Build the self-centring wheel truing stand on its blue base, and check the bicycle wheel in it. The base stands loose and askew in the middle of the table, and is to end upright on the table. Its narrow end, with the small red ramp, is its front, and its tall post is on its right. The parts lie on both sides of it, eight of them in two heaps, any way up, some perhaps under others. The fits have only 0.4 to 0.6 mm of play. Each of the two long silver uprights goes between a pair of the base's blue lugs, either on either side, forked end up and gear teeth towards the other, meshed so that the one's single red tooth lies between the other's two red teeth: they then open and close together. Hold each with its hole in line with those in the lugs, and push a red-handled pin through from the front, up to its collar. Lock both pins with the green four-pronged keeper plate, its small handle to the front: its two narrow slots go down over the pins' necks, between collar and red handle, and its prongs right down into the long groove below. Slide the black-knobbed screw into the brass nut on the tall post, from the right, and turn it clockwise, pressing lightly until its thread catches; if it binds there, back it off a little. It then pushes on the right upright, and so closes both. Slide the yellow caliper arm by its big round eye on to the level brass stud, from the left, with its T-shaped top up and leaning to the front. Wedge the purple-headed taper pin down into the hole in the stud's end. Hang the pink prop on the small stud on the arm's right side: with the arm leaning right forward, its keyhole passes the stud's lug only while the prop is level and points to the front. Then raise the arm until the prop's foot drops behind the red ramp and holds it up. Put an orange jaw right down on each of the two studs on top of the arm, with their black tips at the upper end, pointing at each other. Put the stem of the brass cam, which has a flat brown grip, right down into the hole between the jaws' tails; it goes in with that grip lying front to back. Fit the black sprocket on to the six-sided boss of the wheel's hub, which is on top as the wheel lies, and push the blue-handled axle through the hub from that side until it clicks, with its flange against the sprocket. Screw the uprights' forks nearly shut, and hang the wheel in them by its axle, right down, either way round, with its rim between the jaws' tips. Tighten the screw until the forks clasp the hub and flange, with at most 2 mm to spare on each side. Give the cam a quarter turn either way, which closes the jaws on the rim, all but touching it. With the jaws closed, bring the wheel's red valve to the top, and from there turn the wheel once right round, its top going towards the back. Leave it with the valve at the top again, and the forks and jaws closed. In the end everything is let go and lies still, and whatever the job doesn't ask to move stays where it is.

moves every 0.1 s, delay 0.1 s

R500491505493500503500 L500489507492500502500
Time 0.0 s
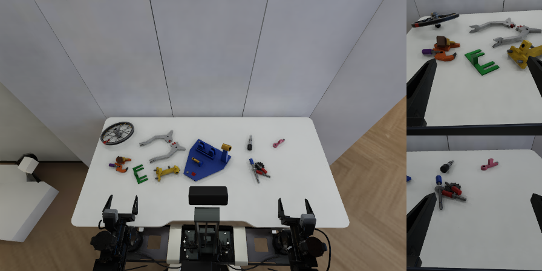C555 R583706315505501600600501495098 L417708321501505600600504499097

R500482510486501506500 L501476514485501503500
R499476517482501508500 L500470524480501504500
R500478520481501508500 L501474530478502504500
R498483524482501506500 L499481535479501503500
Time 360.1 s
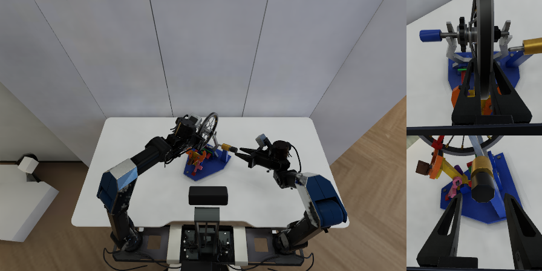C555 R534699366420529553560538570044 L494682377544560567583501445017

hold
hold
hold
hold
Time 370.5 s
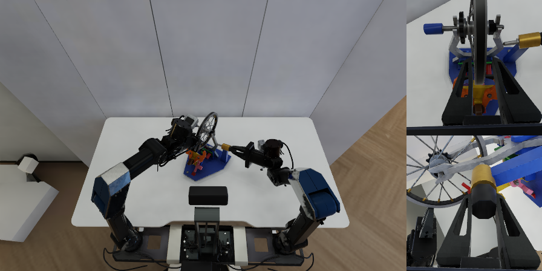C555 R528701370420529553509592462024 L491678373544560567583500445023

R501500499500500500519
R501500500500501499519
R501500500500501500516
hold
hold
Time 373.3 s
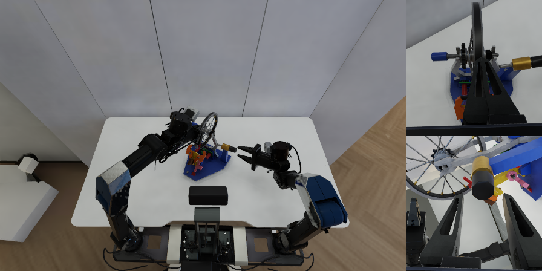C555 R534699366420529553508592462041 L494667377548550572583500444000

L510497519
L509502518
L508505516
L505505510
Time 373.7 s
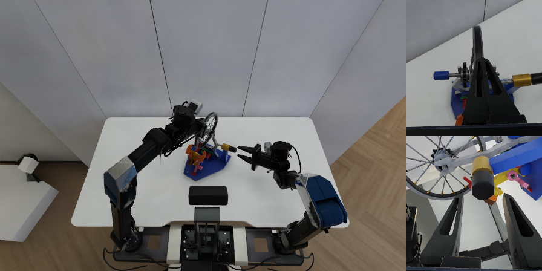C555 R534699366420529553508592462041 L498664384549547574583500445000

L503505508
L503504508
L503502509
L504504509
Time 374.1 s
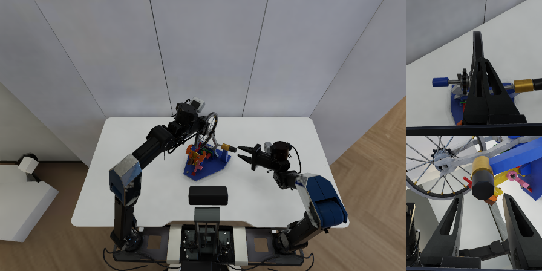C555 R534699366420529553508592462041 L500664386549547574583500445000

L503504509
L503505508
L501504506
L500503504
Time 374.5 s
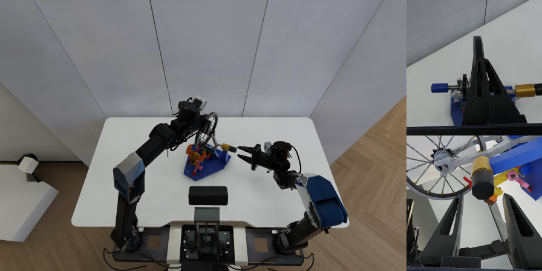C555 R534699366420529553508592462041 L501665388549547573583500445000

L499501502
hold
hold
hold
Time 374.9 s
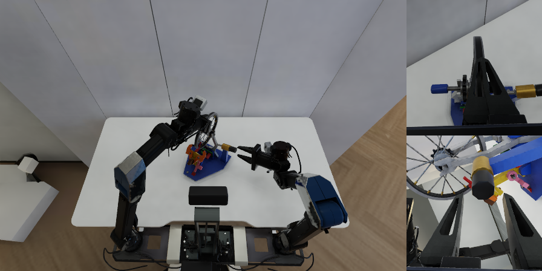C555 R534699366420529553508592462041 L501665389549547573583500445000

hold
L499502501500500499500
L499503500
L499505499
L500505499
L499506498
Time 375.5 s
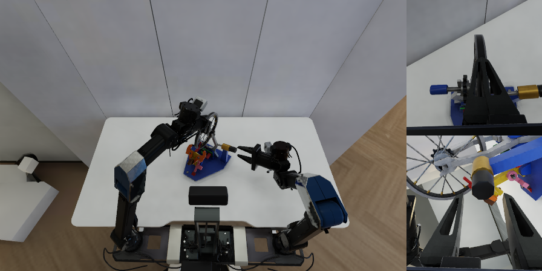C555 R534699366420529553508592462041 L501667389549547573583500444000

L499508498
L500508498
L500508499
L500508499
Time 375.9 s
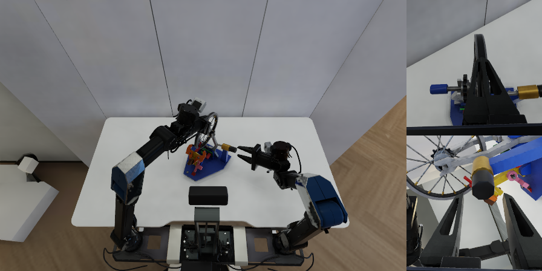C555 R534699366420529553508592462041 L501667389550545574583499444000

L500508499
L500508499
L500508499
L500508499
L500508499
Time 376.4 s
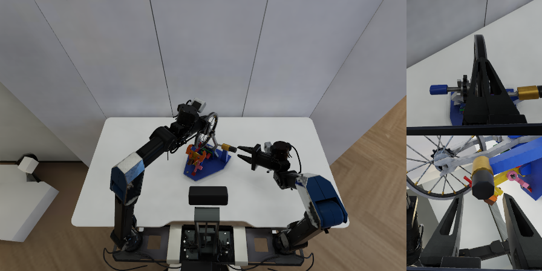C555 R534699366420529553508592462041 L501667389550544574583499444000

L500507499
L500507500
L500507500
L500507500
L500507500
L500506500500500501500
L500508500
L500510500
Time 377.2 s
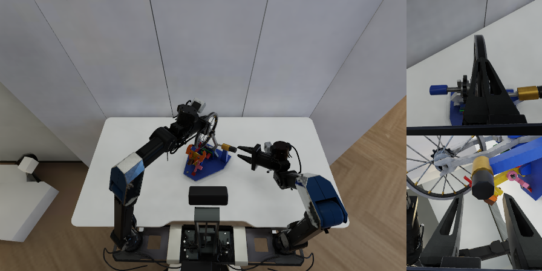C555 R534699366420529553508592462041 L501667389550543575583499444000

L500511500
L500513500
L500514500497500502500
L500516499497500502500
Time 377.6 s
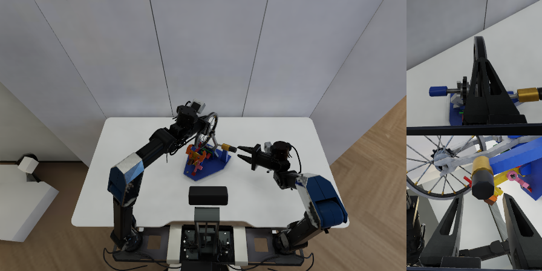C555 R534699366420529553508592462041 L501667389551542575583499444000

L500518500497500503500
L500520499497500503500
L500519500496500503500
L499519500495500504500
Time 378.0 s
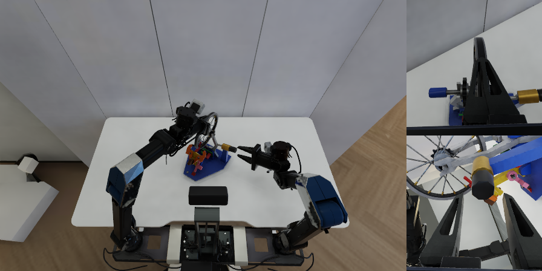C555 R534699366420529553508592462041 L501667389552540576583499444000

L499519500495500504500
L500519500495500504500
L500519500495500504500
L500519500496500504500
L500519500496500504500
L500519500495500504500
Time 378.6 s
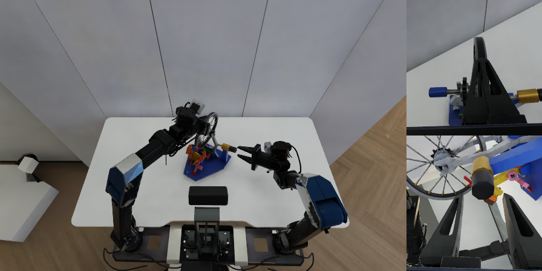C555 R534699366420529553508592462041 L501667389552540576583499444000

L500519500495500504500
L500519500495500504500
L500519500495500504500
L500519500495500504500
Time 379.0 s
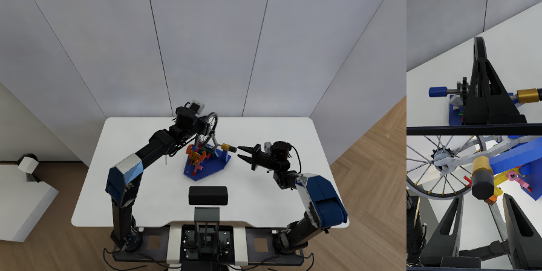C555 R534699366420529553508592462041 L501667389552540576583499444000

R495501504500499499495 L500519500496500504500
R490503506501499499495 L501519500496500504500
R488503507 L500519500495500504500
R489505506 L500519500495500504500
R491503506 L500519501495500504500
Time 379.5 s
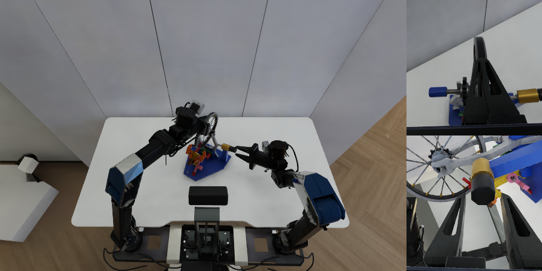C555 R531700368420529553510592463037 L501667388552540576583499444000

R492503506501499500500 L500519501496500504500
R492503505 L500519501496500504500
R492503505 L501519500495500504500
R494502503 L500519500495499504500
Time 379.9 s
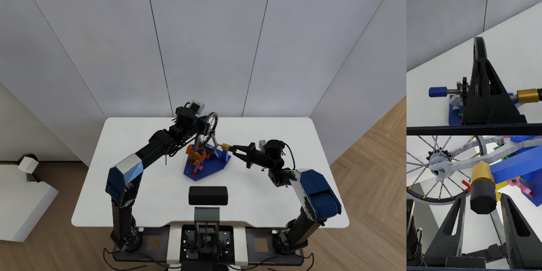C555 R529701369420529552510593464037 L501667388552540576583499444000

R497501502 L500519500495500504500
R499500502 L501519501496500504500
R499501502500500499463 L500519501496500504500
R499501501500500499463 L501519501496500504500
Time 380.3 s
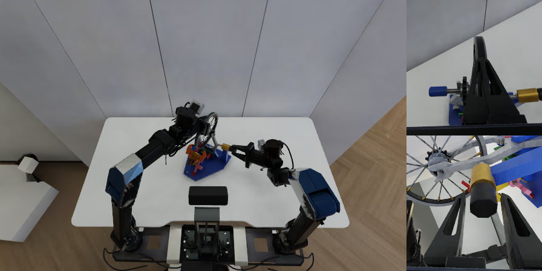C555 R528701369420529552510593464024 L501667388552540576583499444000

R499501501500500500477 L501519501495500504500
R499500501500500500477 L501519500495500504500
R499501501499500500477 L500519501496500504500
R499501501513495491490 L500519501496500504500
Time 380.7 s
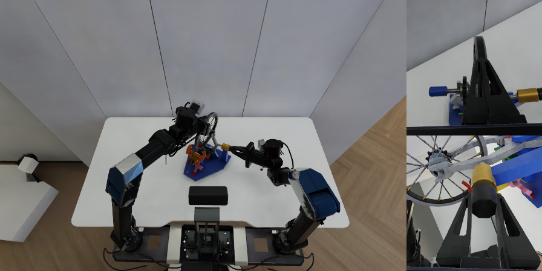C555 R528701370420529552510593464024 L501667388552540576583499444000

R499500501527490483490 L501519501496499504500
R499500501531488480490 L500519500495500504500
R500500501532488480490 L500519500495500504500
R500500501532489480490 L500519501495500504500
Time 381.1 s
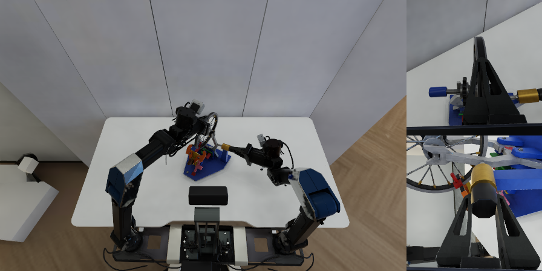C555 R528701369420530552539592509024 L501667389551540576583499444000

R500500500531489481490 L500519500496500504500
R500500500518494489490 L501519500496500504500
R500500500505498497490 L501519500496500504500
L500519500495500504500
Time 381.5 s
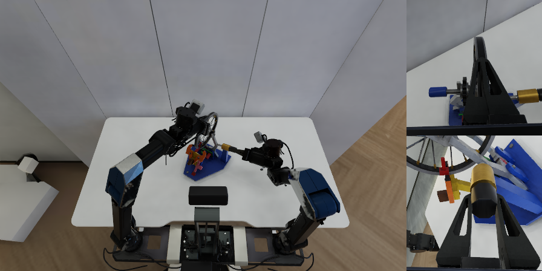C555 R528701369420530552552578536024 L501667389552540576583499444000

L500519501495500504500
L500519501495500504500
L500519500496500504500
L501519501496500504500
